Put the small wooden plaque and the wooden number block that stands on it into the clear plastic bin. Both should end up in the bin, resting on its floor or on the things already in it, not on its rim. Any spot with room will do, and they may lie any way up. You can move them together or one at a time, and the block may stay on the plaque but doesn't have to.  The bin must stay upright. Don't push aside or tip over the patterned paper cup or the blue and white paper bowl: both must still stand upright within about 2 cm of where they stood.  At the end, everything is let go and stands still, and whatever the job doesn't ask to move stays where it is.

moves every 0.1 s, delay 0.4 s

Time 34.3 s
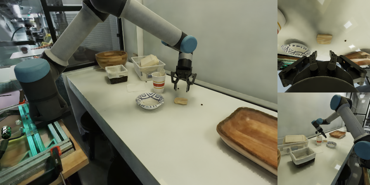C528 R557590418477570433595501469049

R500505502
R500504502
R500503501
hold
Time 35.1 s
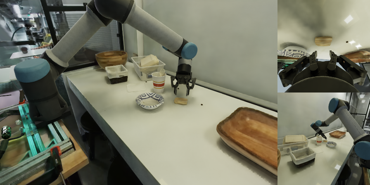C528 R557593417477567429595500468049

R500505500501501500536
R500511501501501500536
R500516501501502500536
R500519501500502500536
R500516501500502500525
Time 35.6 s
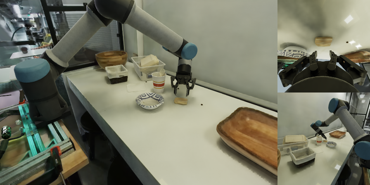C528 R557594417477567429595500468049

R500516500500501500510
R500515500
R500515500
R500514500
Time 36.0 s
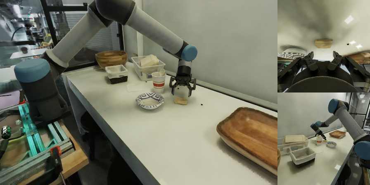C528 R557597418476567430594500467085

R499513500
R499512499
R499509499500500501460
R498506499500500501460
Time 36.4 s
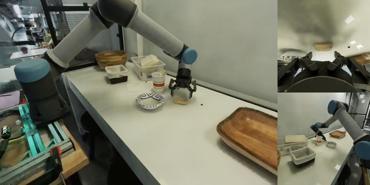C528 R557600418476567430594500467084

R498504499500500501460
R499503499
R499502500500500500460
R499501500500501500460
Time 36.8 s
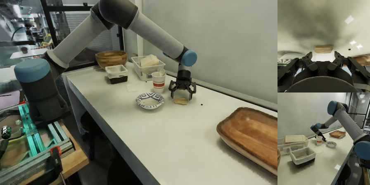C528 R557602418476567430594500467084

R499501500500501500460
R499501500500501500460
hold
hold
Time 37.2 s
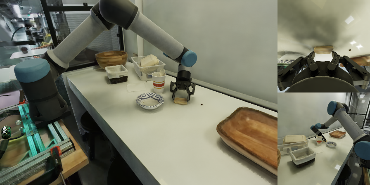C528 R557603418476567430594500467065

hold
hold
R499495500
R499489500
